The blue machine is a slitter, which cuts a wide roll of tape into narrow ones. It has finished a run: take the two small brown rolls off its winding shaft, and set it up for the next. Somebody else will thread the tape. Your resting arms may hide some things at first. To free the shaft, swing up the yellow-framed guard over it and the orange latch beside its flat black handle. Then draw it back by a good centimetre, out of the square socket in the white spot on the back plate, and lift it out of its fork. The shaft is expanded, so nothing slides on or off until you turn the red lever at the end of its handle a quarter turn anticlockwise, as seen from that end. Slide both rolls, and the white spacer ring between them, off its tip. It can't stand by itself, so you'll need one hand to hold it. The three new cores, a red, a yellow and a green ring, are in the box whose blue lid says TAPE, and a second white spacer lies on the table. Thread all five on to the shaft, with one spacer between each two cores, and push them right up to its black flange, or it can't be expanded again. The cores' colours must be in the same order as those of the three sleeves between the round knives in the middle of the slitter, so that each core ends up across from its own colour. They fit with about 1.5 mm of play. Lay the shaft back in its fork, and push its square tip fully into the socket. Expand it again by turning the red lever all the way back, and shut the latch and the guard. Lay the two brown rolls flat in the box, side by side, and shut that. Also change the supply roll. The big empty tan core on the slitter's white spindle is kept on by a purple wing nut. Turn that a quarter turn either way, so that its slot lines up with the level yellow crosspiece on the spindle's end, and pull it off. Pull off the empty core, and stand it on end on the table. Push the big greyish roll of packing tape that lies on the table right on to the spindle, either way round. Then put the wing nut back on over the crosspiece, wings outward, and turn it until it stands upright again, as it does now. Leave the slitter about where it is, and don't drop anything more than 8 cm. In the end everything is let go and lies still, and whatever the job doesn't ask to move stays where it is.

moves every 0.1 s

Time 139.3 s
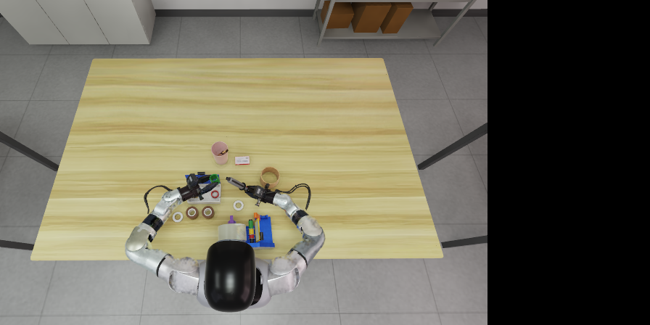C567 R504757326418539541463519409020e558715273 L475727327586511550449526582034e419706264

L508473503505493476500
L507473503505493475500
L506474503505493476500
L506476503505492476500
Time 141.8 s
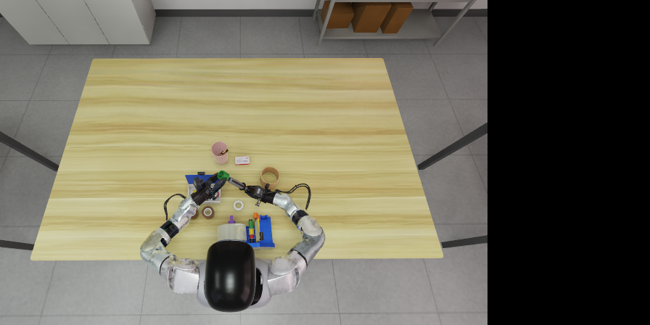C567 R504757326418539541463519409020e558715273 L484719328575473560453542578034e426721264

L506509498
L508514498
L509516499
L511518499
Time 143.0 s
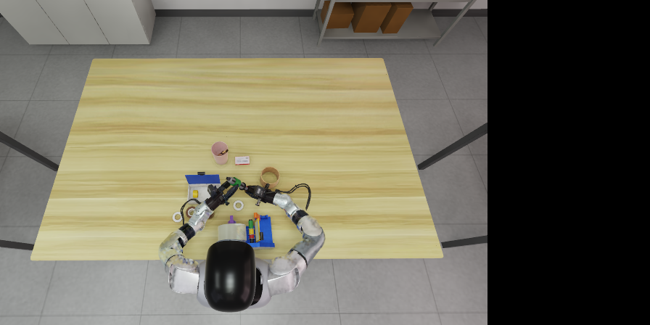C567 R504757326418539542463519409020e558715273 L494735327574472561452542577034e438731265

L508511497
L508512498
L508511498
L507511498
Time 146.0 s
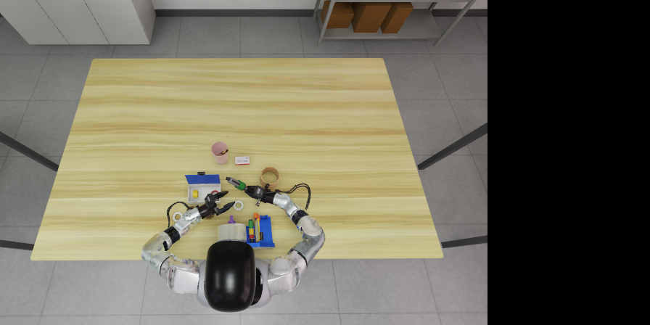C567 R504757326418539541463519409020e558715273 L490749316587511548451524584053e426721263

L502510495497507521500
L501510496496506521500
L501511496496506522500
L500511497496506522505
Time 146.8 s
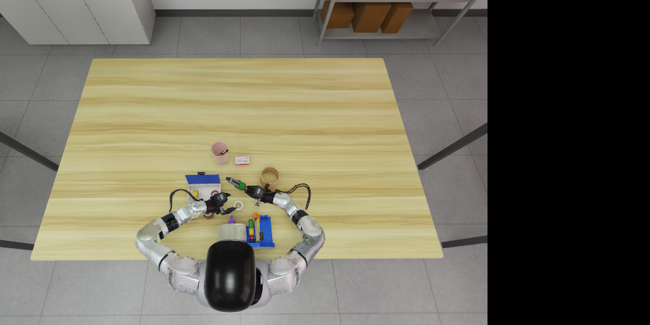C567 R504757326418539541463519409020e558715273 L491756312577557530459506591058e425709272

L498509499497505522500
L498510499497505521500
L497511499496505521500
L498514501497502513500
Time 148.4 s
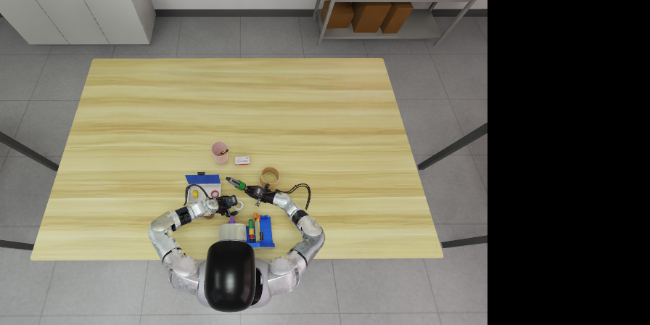C567 R504757326418539541463519409020e558715273 L493769311559578521467500594058e433712278

L498498505
L498498504
L499498504
L500498503
L500498502
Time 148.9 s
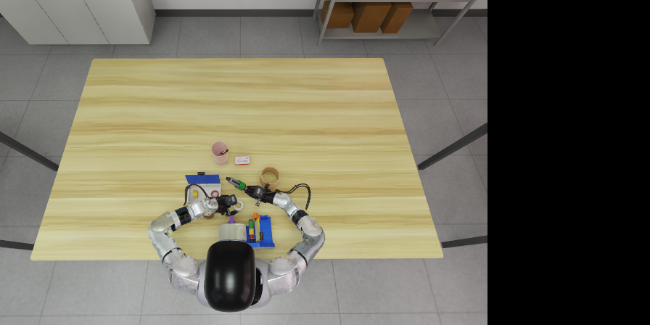C567 R504757326418539541463519409020e558715273 L493768312559577522466499594058e433712278

hold
hold
hold
L502505501
L505510502
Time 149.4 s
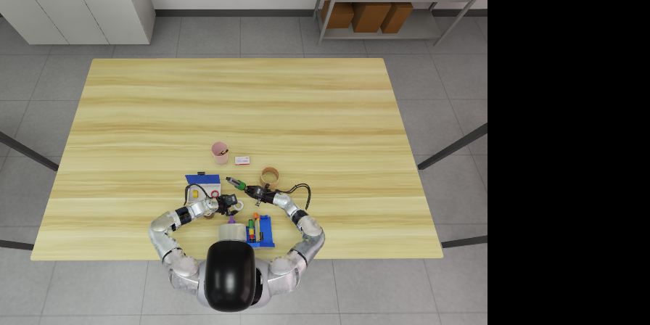C567 R504757326418539541463519409020e558715273 L494769312560577522465499594058e434712278

L506513503
L505515502
L504516502
L505516501
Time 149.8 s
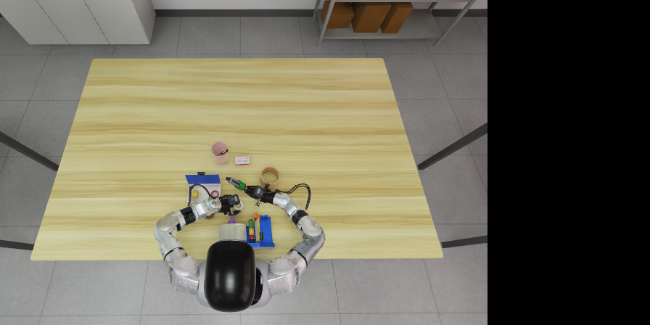C567 R504757326418539541463519409020e558715273 L496773313560577523465499594058e437715279

L503511501500501500494
L500506500500501500494
L499503499500501500488
L500502497500501501488
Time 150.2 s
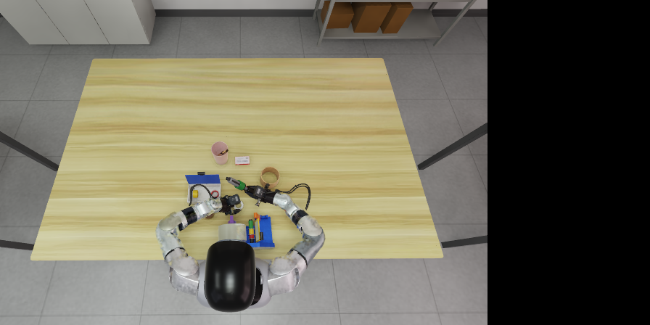C567 R504757326418539541463519409020e558715273 L497775314560577523465499594047e438717279

L500502498500501501488
L500502497499501501488
L500502498499501501494
L500502498499500501494
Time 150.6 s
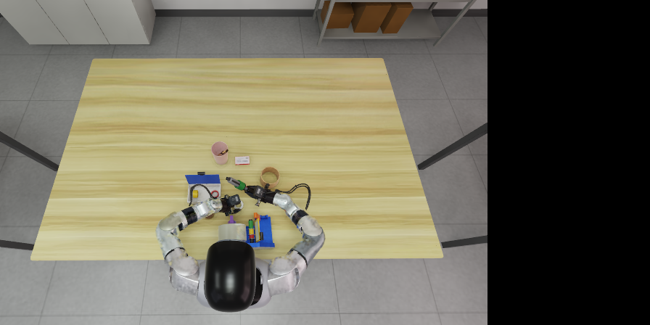C567 R504757326418539541463519409020e558715273 L497775314560577523466499594044e437716279

L493484496500500501494
L485466493500500500504
L483449497499499493500
L487442505498499487500
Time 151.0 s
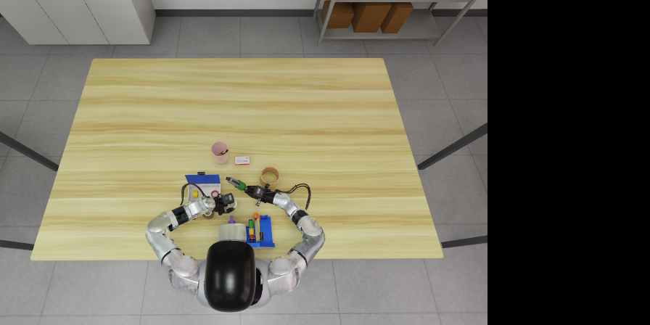C567 R504757326418539541463519409020e558715273 L489765313559577523464500593044e431709277

L485441515496497482500
L484439522496497478500
L481439528497495476500
L478438530498494475500
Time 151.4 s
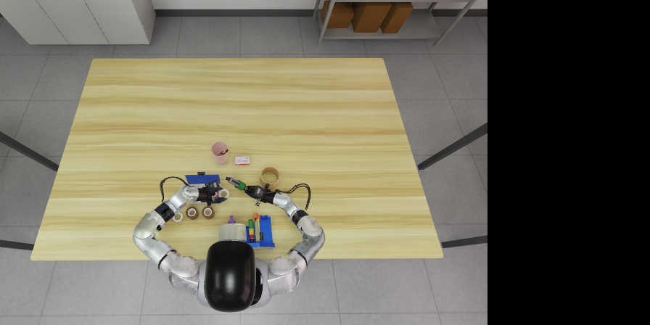C567 R504757326418539541463519409020e558715273 L481747319574564521461514591044e425702274

L478436531498494475500
L477435531498494476500
L492437522498493476500
L506440512497493476500
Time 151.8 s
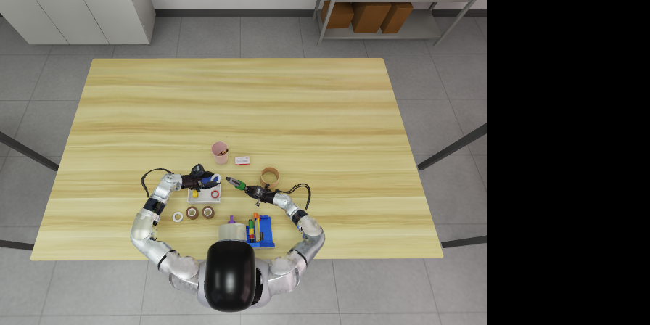C567 R504757326418539541463519409020e558715273 L476727328586544525460529587044e424699274

L516462502498496482500
L516480500500498490500
L513493500501499495500
L510496500501499496500e501509500
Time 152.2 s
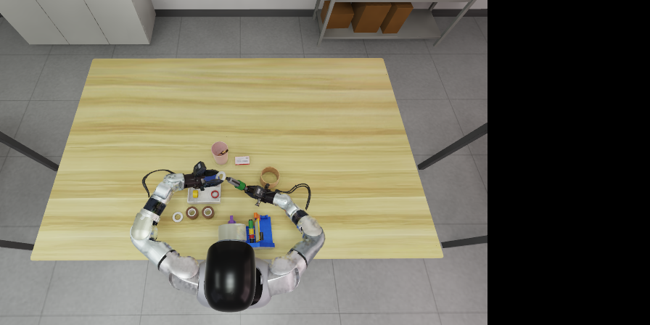C567 R504757326418539541463519409020e558715273 L481723328590535526462535585044e424699274

L508497500501499496500e501509499
L507497501502499497500
L507496502503499498500
L507497501502499498500
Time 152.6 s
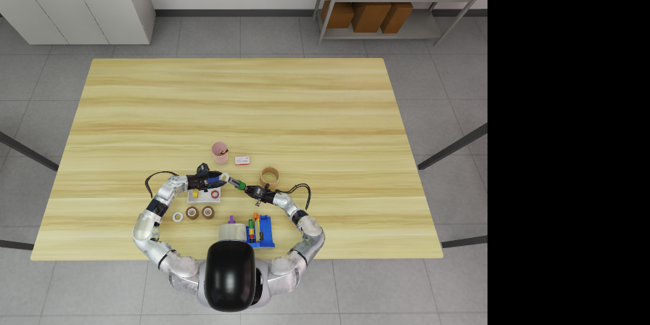C567 R504757326418539541463519409020e558715273 L484724327590534526462536585044e425702274

L504495502502499498500
L502494502502499498500
L501494502502499498500
L500493502502499497500
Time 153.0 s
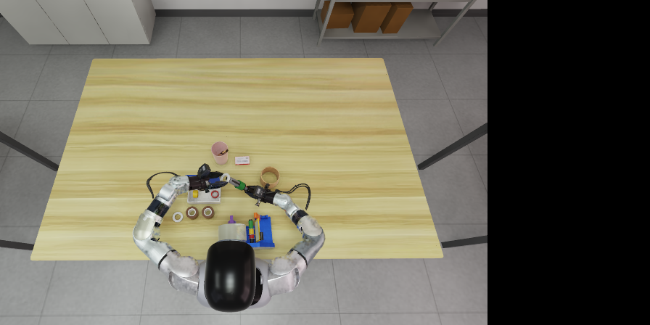C567 R504757326418539541463519409020e558715273 L485725327590534527461536585044e425702274

L500493502502499497500
L500493503502499498500
L500494502
L500496501
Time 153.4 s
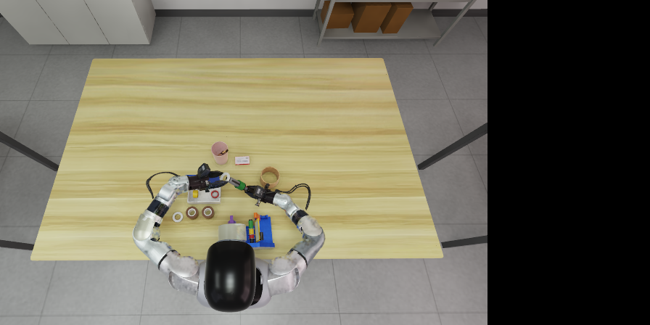C567 R504757326418539541463519409020e558715273 L485724327591532528461535585044e425702274

L500497501
L500498501
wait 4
L504505499501499497500
L508509498502499495500
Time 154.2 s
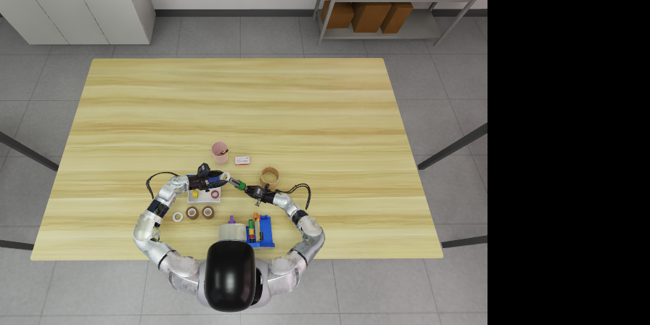C567 R504757326418539541463519409020e558715273 L485724327591530529461535585044e425703274

L511513497502499495500
L513514498
L514518498
L513521498
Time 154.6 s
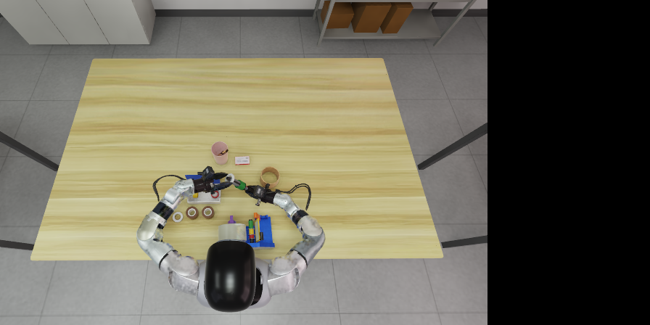C567 R504757326418539542463519409020e558715273 L490728327592525531462536585044e426707274

R498499499 L511520497
R498499499 L509517497
R498500499 L508515497
L507514498
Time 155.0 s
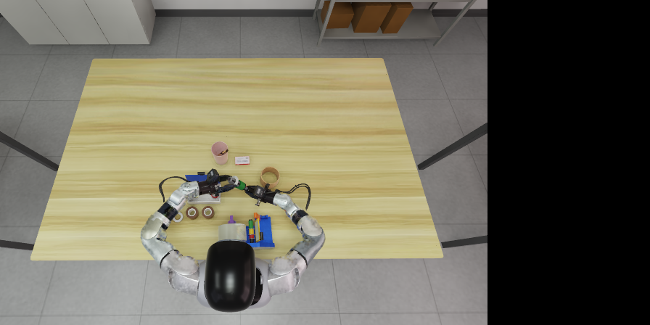C567 R504757326418539542463519409020e558715273 L493733327592526530462536585044e428710274

L506512498
L505511498
L505511498
L506512498
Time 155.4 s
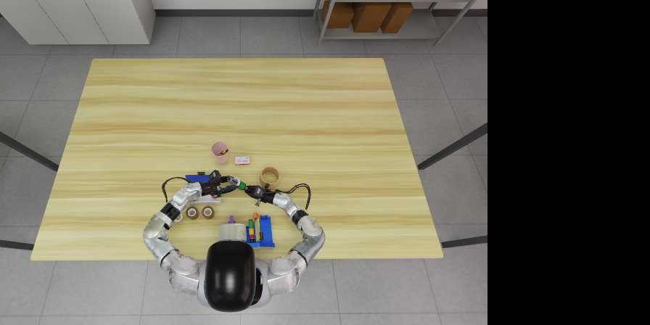C567 R504757326418539542463519409020e558715273 L495735327592526530462536585044e429712275

L505510498
L503507498500500501516
L501505498500500501516
L501505497499501502511
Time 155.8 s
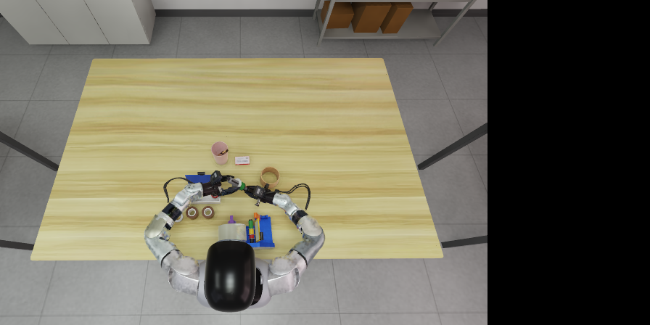C567 R503757326418539541463519409020e558715273 L495736327592526531461535585058e430713275

L501505497
L501505496
L501503498
L501502498
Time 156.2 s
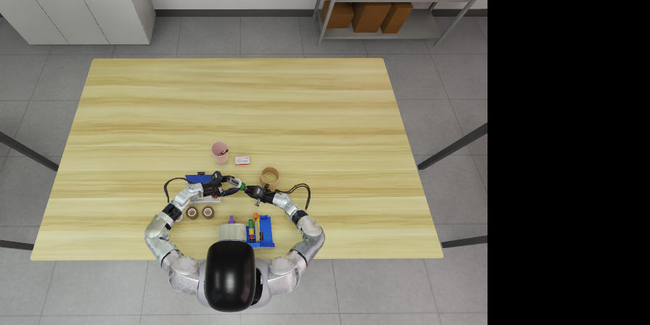C567 R503757326418539541463519409020e558715273 L496737326592527530462536585059e430713275

hold
hold
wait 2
L486496496
L472492491
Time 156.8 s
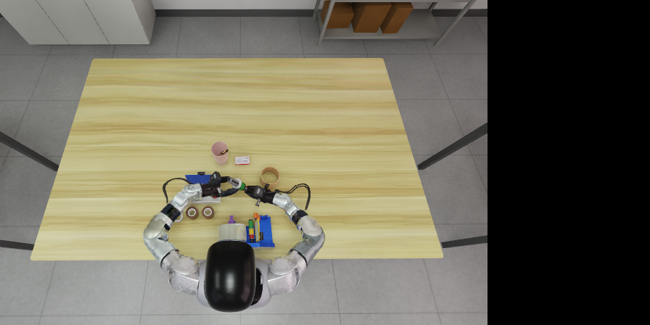C567 R503757326418539541463519409020e558715273 L492738325591529530461535585059e428712274

L474491491
L477492492501502501500
L475494493501503504500
L474500495501504511500
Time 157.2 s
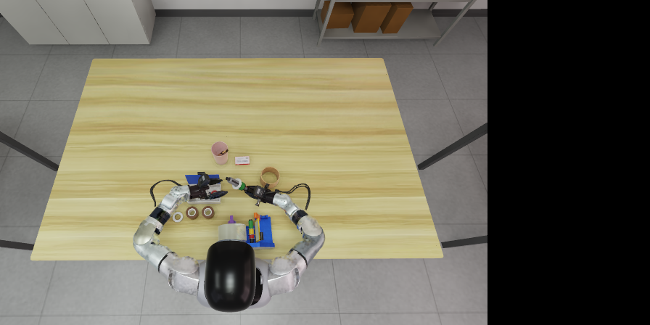C567 R503757326418539541463519409020e558715273 L482736323590533528461533586059e423707270

L481505497501505517500
L484510499500506520500
L483513499500506522500
L481515500500506522495
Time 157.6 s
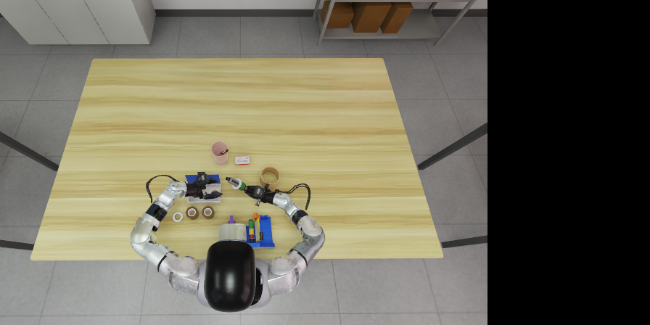C567 R503757326418539541463519409020e558715273 L477738322583552521463523590058e423702271

L480515501500505523495
L480515501500505522500
L480514501500505522500
L480514501500505522500
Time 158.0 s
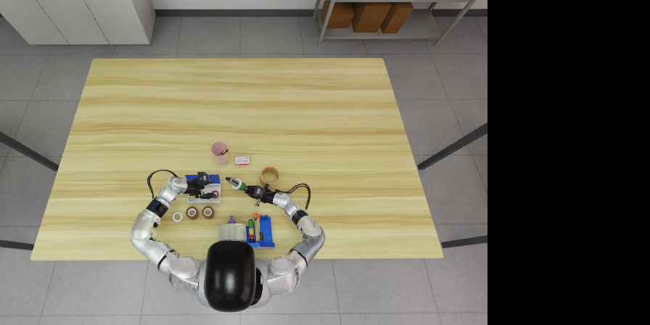C567 R503757326418539541463519409020e558715273 L471743321568572515466512593055e424698274

L480513501500505523500
L480513501500506523500
L481513501500506522500
L480514501500506522494
